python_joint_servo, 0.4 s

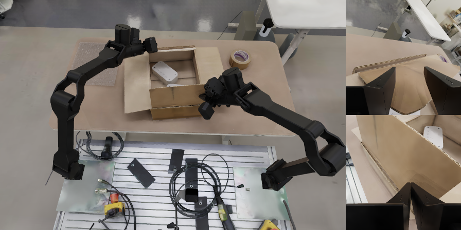R joints 38 85 59 -16 -16 -14, 299 -112 174, 39 66 -64, 87 -50 1, 0. L joints -23 126 102 -2 18 -30, 561 115 186, 66 -62 -42, -34 -75 57, 37. Camera -152 -21 904, 44 3 -90, 5 -100 -1
right.servo_j([0.666, 1.492, 1.035, -0.275, -0.287, -0.252])
right.gripper.move(0.000)
left.servo_j([-0.395, 2.205, 1.785, -0.044, 0.322, -0.524])
left.gripper.move(0.037)

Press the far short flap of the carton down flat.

right.servo_j([0.628, 1.610, 1.151, -0.329, -0.323, -0.315])
left.servo_j([-0.414, 2.200, 1.780, -0.133, 0.290, -0.381])
left.gripper.move(0.027)
